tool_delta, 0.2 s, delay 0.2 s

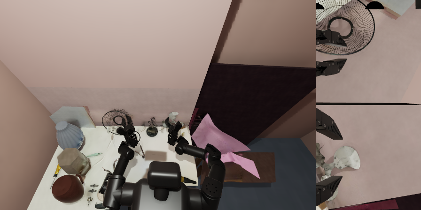R 162 1089 748, 6 26 96, 92 36 -15, 97. L -266 1003 696, -36 19 91, 71 -58 40, 35. Camera 1256, 1 76 65, 100 -2 0

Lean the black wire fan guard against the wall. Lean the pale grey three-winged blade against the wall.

R500501500500500500499 L495497497501499501501
